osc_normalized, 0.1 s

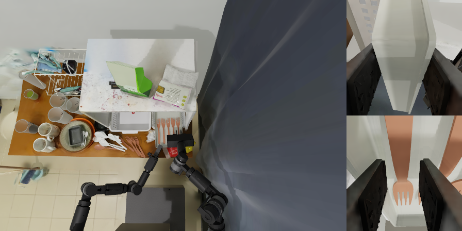R 629 -198 173, 57 5 -82, -6 100 1, 22. L 532 -78 158, 89 -46 1, -1 0 100, 29. Camera 414 -162 1458, 25 0 -97, 0 -100 0

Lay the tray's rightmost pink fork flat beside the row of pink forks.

[0.013, 0.001, -0.016, 0.000, 0.000, 0.000, 0.48, 0.000, 0.000, 0.000, 0.000, 0.000, 0.000, 1.00]
